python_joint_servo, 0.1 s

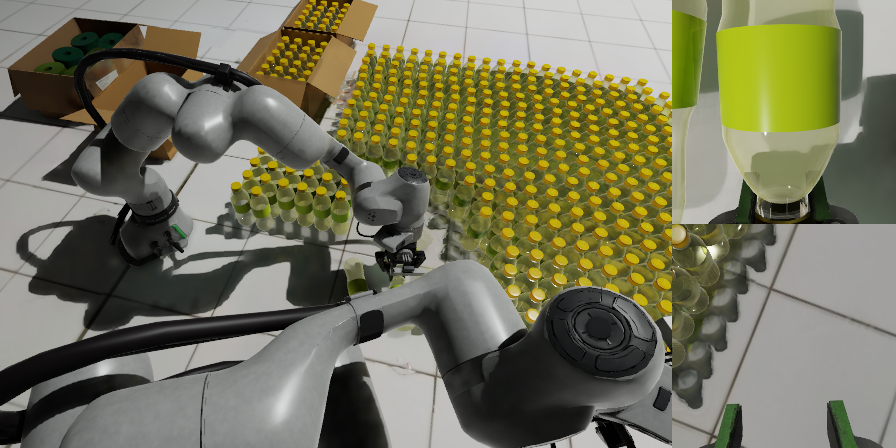R joints -27 -66 -15 -161 -17 124 5, 250 -628 384, 38 -28 -88, -56 -83 2, 52. L joints -57 48 2 -87 -21 135 94, 385 -224 19, -15 -17 -98, -74 68 -1, 30. Camera -87 -467 953, 41 43 -81, 72 -69 0
right.servo_j([-0.471, -1.145, -0.268, -2.810, -0.291, 2.165, 0.082])
right.gripper.move(0.052)
left.servo_j([-0.987, 0.831, 0.041, -1.511, -0.360, 2.364, 1.643])
left.gripper.move(0.030)

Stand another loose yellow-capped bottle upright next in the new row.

left.servo_j([-1.044, 0.791, 0.091, -1.529, -0.307, 2.337, 1.552])
left.gripper.move(0.000)
